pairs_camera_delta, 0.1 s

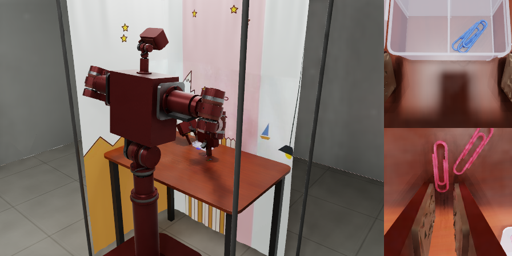R 103 153 2052, 9 91 41, -65 -26 71, 10. L 13 85 2214, 39 92 -4, -71 27 -65, 64. Camera 861, 0 -94 -34

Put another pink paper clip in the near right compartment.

R: position x=+0 y=+0 z=+0 rotation rx=-0.3 ry=+0.1 rz=-0.3 grip=-10 | L: position x=+0 y=+0 z=+0 grip=-13
